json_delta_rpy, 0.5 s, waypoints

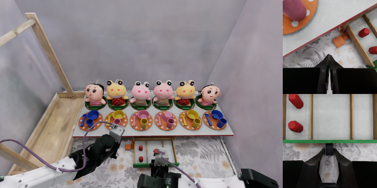R 154 -122 55, 78 0 -62, 1 -100 0, 16. L 255 77 101, 72 -37 -58, -48 -88 -3, 0. Camera -68 -24 810, 70 -3 -71, -1 -100 3

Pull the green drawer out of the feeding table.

{"right": {"rotation": {"roll": 0.1, "pitch": 0.1, "yaw": 0.0}, "grip": 0.00}, "left": {"position": {"x": 9.6, "y": -12.2, "z": 18.1}, "rotation": {"roll": -4.3, "pitch": -3.7, "yaw": 0.1}}}
